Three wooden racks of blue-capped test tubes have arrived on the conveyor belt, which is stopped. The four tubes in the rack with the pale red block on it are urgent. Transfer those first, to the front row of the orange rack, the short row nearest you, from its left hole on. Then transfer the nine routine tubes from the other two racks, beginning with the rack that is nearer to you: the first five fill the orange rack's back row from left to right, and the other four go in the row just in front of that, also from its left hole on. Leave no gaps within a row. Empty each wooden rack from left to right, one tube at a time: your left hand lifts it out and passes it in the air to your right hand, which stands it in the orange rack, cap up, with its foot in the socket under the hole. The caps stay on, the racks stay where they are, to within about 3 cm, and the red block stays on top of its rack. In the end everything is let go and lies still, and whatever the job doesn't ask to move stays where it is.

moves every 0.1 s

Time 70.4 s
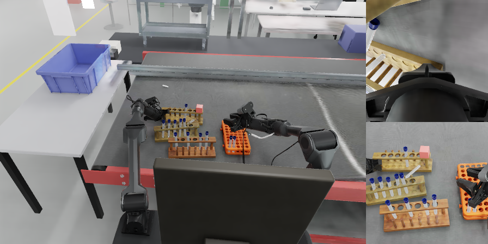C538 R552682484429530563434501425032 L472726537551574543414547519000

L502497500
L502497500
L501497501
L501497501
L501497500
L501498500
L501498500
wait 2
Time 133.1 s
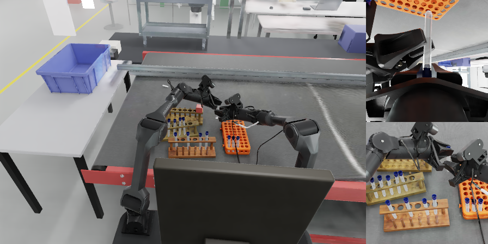C538 R542684503432533566430500428015 L544671503582546534461502592014

R496491499502500501489
R499493500 L501502498
R500494501 L501502498
R500494501 L501502498
R501495500 L501502498499501500523
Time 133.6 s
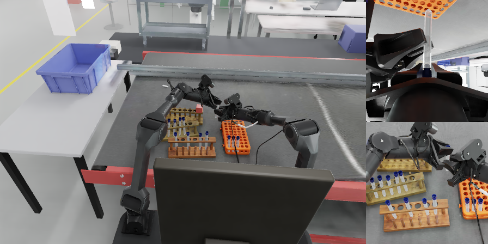C538 R542683503432532566430499428011 L543671503582546535460502592019

R501496500 L501503498499501500523
R501497500 L501502498500501500513
hold
hold
hold
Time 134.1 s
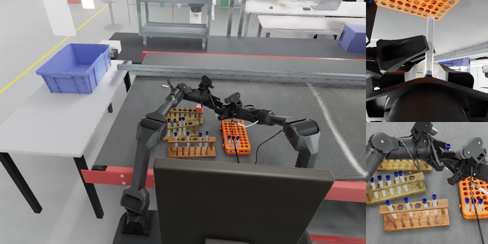C538 R542681503432531567430500429011 L544671503582546534461502592036

hold
L491496496
L482494492
L471499488499499501500
L463505487499497502500
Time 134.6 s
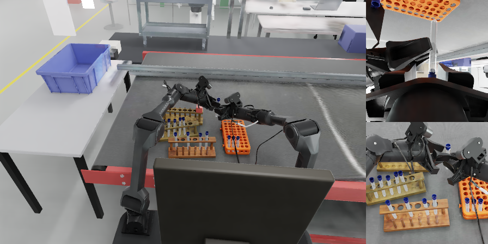C538 R542681503432531567430500429011 L538671499582547533461503592036

L463511487499496503500
R505502495 L464516487499496504500
R509502492 L463519488498495504500
R513504489 L463522487498494504500
R509504492 L474517493499496503500
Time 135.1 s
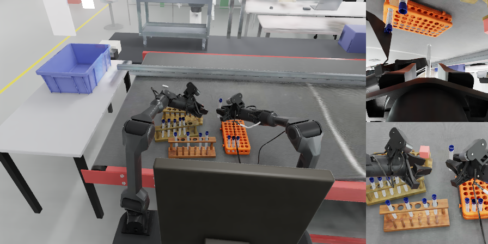C538 R545681501433532567429501429011 L524676491578551536457502590036

R513505486499500501490 L474518494499496503500
R519505480 L470520492498496503500
R525506476499501501504 L465525487497495504500
R517504483 L475520492497496503500
R517506482499500502490 L475521492497497503500
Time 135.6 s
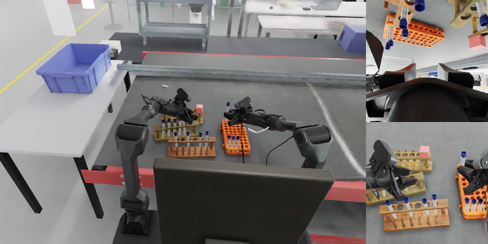C538 R553682494435532569428502431011 L513680486574554540452500588036

R520507479498500502490 L472524490496496503500
R526509475498501502504 L466528485495496504500
R517508482 L475523491496497503500
R517509482498499501490 L475523490496498503500
R520510479498499501490 L472526487495497503500
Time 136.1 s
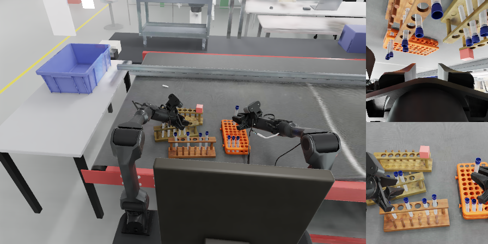C538 R563682486436531571427503432011 L501685481569558544447499585036

R525512475497500501504 L467531484494497504500
R516512482496500502500 L476525489495498503500
R517513482496500503490 L476526488495498503500
R521515479496501503490 L474530485494498503500
R525517476495501503504 L470534483494498503500
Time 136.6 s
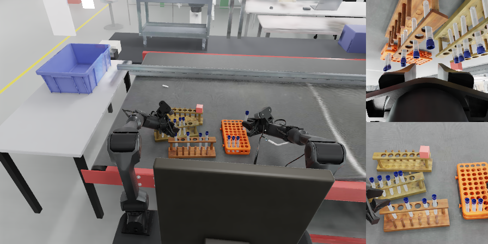C538 R573683477438531572426505433011 L489691476563561548442497581036

R519530481495500503500 L479536489494499502500
R513540487495500504490 L490536493494500501500
R507540493496500504490 L498532496494501499500
R502538501496501505504 L500527497494501499500
R498534506496501505500 L500522498493502499500
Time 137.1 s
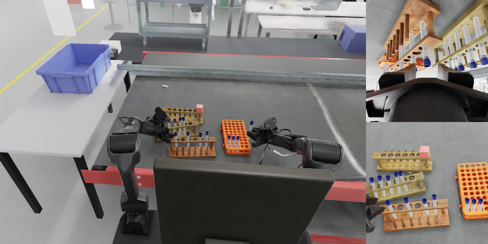C538 R578693472438532572426506433011 L485697474560562550440494580036

R496531507496501505490 L501520497493502498500
R494527505496500505490 L501519497492502498500
R492523503496499506504 L502518497492502498500
R490517503496499506500 L502518496492502498500
R489513504496499506490 L502514496494502499500
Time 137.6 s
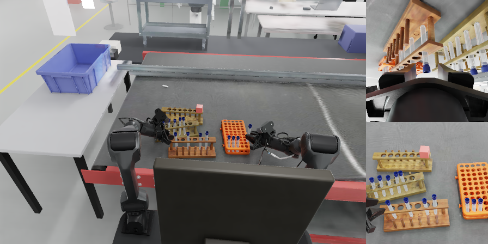C538 R578699475439533573425506434011 L485701474561564548440497580036

R489511504496499506490 L502508496496502499500
R490510506496499505504 L502504496498502499500
R490510507497499504500 L502502497
R492509507497499504490 L501501498
R494509505497500504490
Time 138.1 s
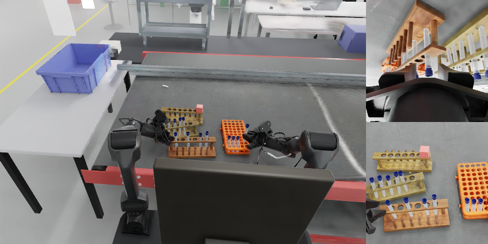C538 R575700476438532572425504434011 L485702473562564545441500581036

R496508503497500504504
R496508502497500503500
R496508502497499503490
R497509501497499503490
R497506501498499503504
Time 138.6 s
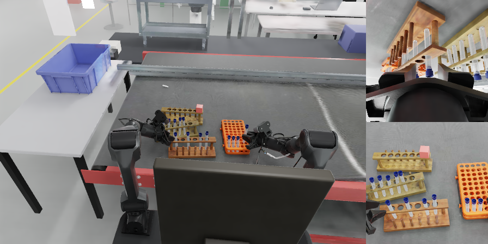C538 R575702477438533571425501434011 L485702473562564545441500581036

R497501500
R497499500500499502490
R498498499
R499499500500500501504
hold
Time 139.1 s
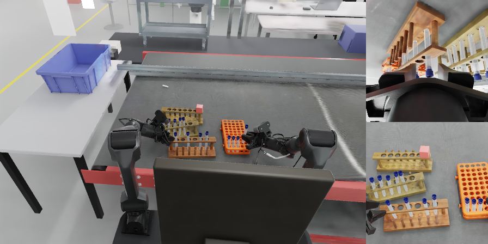C538 R574702477438532571425500434011 L485702473562564545442500581036

R499500500500500500490
hold
R500500500500500500504
hold
R501500500500500500490
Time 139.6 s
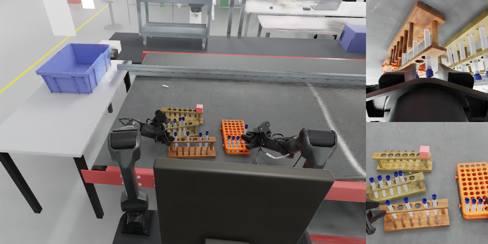C538 R574702477437532571425500434011 L485702473562564545442500581036

R501503499 L501501503500499500500
R502505498500500500504 L502502505500498501500
R502507497 L502502507
R502509496500500500490 L504502508
R503511496 L506501509
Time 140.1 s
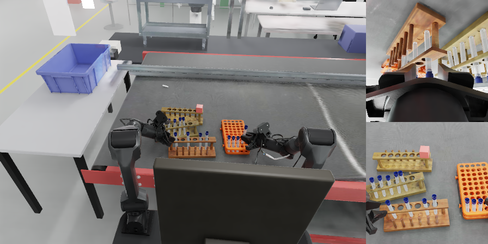C538 R573703477436531571426500433011 L486704474562565544441500581036

R503510496499501500504 L505499509
R503510496 L505498510
R503511497499501500490 L506497511
R502510497 L505497510
R502510497499500500504 L505496510
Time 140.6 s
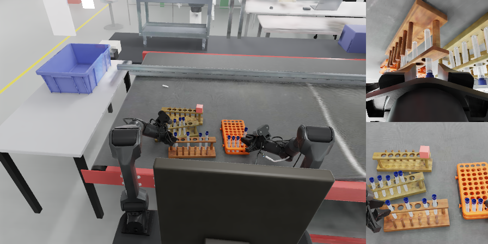C538 R574706477437532571425500434011 L488705475562565544441501581036

R502510496 L506495510
R502509496499500500490 L506495510
R501510496 L506495510502498501500
R501510496499500500504 L506495510502498501500
R501509495 L505495510503498501500
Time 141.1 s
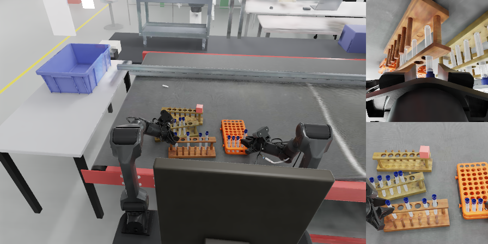C538 R574709477437532571425500434011 L491705477561565544441501581036

R500509495499500500490 L504494507502499500500
R500510495 L504494505
R500509495500500500504 L503494504502500500500
R499509495 L503494503
R499509495500499500490 L502494504
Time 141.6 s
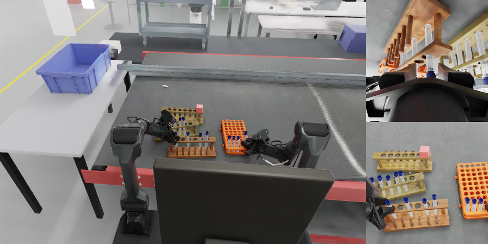C538 R575713477438532572424500435011 L492705477562565544441501581036

R499508495 L502494504
R498508495500498500504 L502494504
R498508494 L502494504
R498507494500498500490 L501495503
R498507495 L500497502
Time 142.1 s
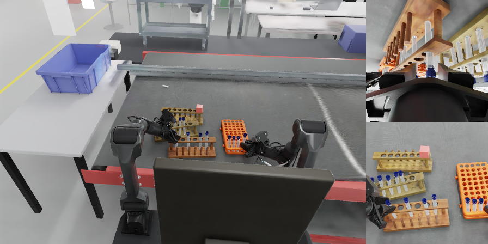C538 R575716477438532571425500434011 L492704478562565544441501581036

R498508496500499500504 L499498502
R498507496 L499498501
R498506495499499500490 L499499501
R498503494
R498503493499498500504
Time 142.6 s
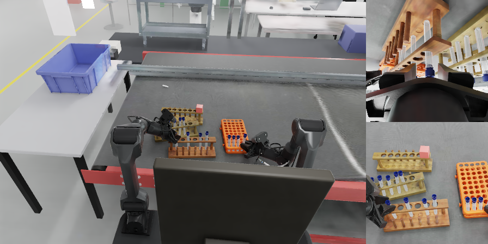C538 R575717478439532572424500435011 L492704478562565545441500581036

R498503493
R498503493499498500490
R497503493
R498502495499498499504
R499502496
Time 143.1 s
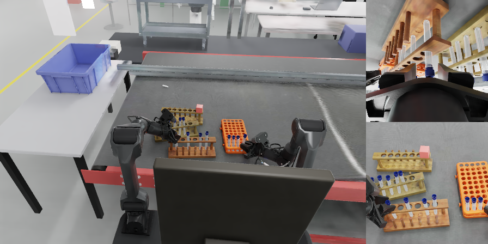C538 R575717477438531572424500435011 L492704478562565545441500581036

R499502497499499499490
R499502497
R500502498499500499504
R500502498
R500502498499500499490
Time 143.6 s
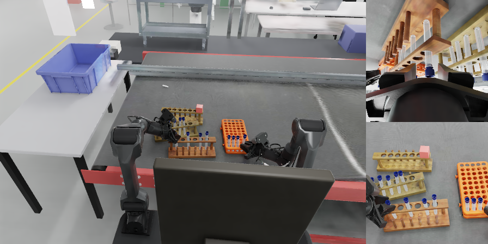C538 R574717477437531571425500434011 L492704478562565545441500581036

hold
R500502500499500500504
hold
R500501500499500500490
R500501500499500500514 L500500500500500500474
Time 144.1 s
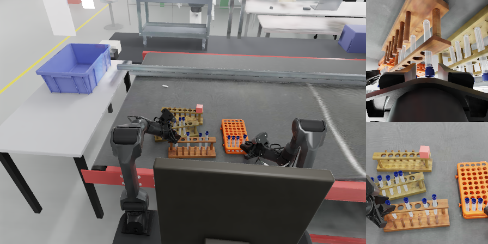C538 R574717476437532571425500434012 L492704478562565545441500581030

R500501500499500500514 L500500500500500500474
R501501500500500500509 L500500500500500500486
R501501501
R501501501
hold
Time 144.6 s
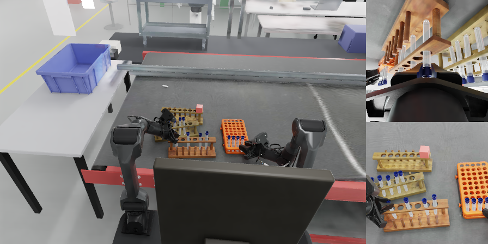C538 R574717476437532571425500433023 L492704478562565545441500581014

R507499496 L500490500500500500506
R513497489 L499479500
R517483484 L500464500
R517468482 L501455499
R511451486 L501451497
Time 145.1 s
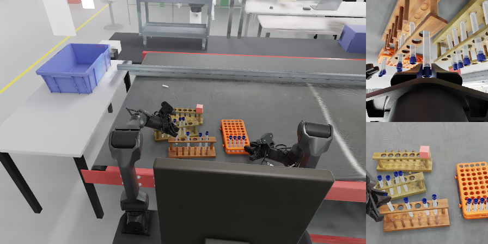C538 R580713471438534571425500434023 L492692479561564546441499581014

R505439491 L500450497
R487442504501496502500 L500447492
R472448517501493503500 L500444487
R465460525502493503500 L513459495
R464467527502494504500 L526474506
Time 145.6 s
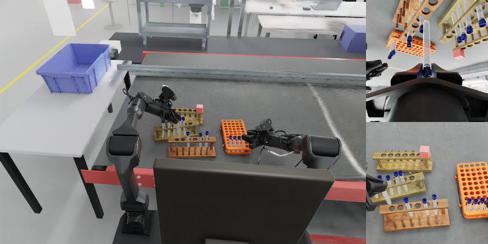C538 R571695472431535564432501427023 L495672474563565543443500582014

R468473526502495504500 L531486516500498499500
R469477527501496504508 L533495523
R469478528501496504508 L534499530501496499500
R469477528502495503505 L535500533503496499500
R469476528502495503500 L535499534504496499500
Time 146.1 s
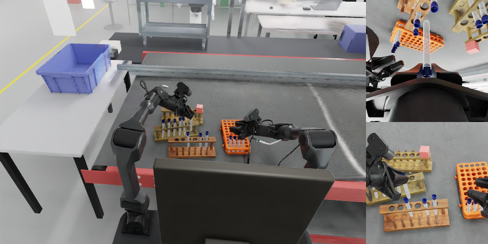C538 R558690481425534556441501420032 L511671479564566539446503584014

R469475527502496503500 L536497534504496499500
R470475526502496504500 L535495534504495499500
R476476522502498504500 L533494533505495498500
R483478518502499504500 L529493531506495498500
R488480515502500503500 L524491528506495498500
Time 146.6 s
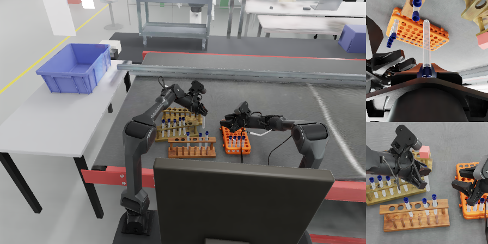C538 R547687487420534549448500415032 L526674487563568537446504584014

R491480513502501503500 L520489525507495498500
R493480512502502504500 L515487523507495498500
R496481510503503504500 L512486521507496498500
R498482509503503504500 L509485520508496497500
R499482509503503504500 L507485517508496498500
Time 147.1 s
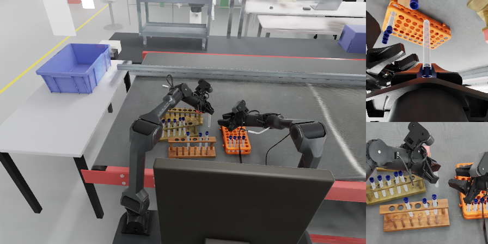C538 R545687488419535547449499414032 L533675491563568537445504584014

R500481509503504504500 L506484516507496498500
R500481509503504504500 L506483517508496497500
R500481509503504504500 L506484516507496497500
R500483507503503503500 L504484514507496498500
R500487504502502503500 L502483513507496498500
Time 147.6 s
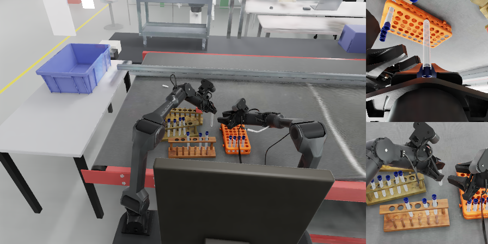C538 R545684490420532550447500415032 L536675493563568538445505583014

R500491502 L500483512508497498500
R500494500 L498483511508497498500
R500496499 L498483511508497498500
R500498499 L498483511507497498500
L498483511507497498500
